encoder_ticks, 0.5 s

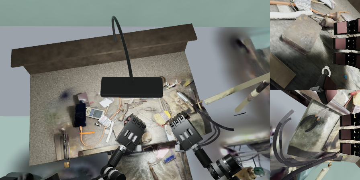R joints 101 -70 -123 -80 -7 -6 -2, 431 -234 80, 20 65 -74, 96 -29 1, 62, tips -25 91 162, -21 154 180, -26 178 157, -24 197 129. L joints 64 100 156 44 113 -35 65, 440 36 28, 16 -74 -65, -98 -22 1, 46, tips -23 -98 158, -30 -144 159, -35 -166 136, -34 -182 107. Camera 42 24 1452, 43 1 -90, 1 -100 -1
3200,1248,652,1138,1965,1977,2028,62,-25,91,162,-21,154,180,-26,178,157,-24,197,129,2781,3188,3818,2547,3338,1653,2790,46,-23,-98,158,-30,-144,159,-35,-166,136,-34,-182,107

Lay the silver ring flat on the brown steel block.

3165,1244,693,1127,1942,1974,1992,62,-25,91,162,-21,154,180,-26,178,157,-25,197,129,2781,3208,3811,2495,3392,1638,2738,45,-23,-98,158,-30,-143,159,-35,-166,136,-34,-182,107
